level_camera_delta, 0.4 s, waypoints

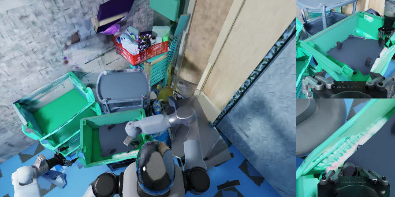R -86 1310 415, -2 100 -8, -86 2 51, 28. L -466 1128 319, 49 64 59, 77 0 -64, 103. Camera 1430, 2 83 55, 100 -2 0

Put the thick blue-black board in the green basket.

R500508497504500500472 L500500500
